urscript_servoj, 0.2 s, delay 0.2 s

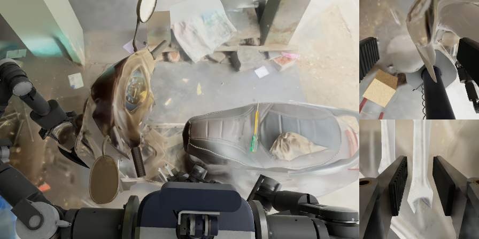R joints -75 104 32 -44 -5 39 30, 341 92 28, 34 29 -89, 57 -82 -5, 26. L joints 3 35 -34 -101 85 -121 93, 345 482 625, 0 0 -100, 65 -76 0, 74. Camera -47 34 1623, 42 2 -91, 4 -100 0
servoj([-1.3033, 1.8238, 0.5527, -0.7598, -0.0958, 0.6794, 0.5194]) # right
rq_move(165) # right
servoj([0.0447, 0.6105, -0.5930, -1.7556, 1.4890, -2.1154, 1.6211]) # left
rq_move(1) # left

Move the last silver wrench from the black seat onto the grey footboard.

servoj([-1.3031, 1.8241, 0.5529, -0.7593, -0.0958, 0.6804, 0.5204]) # right
rq_move(121) # right
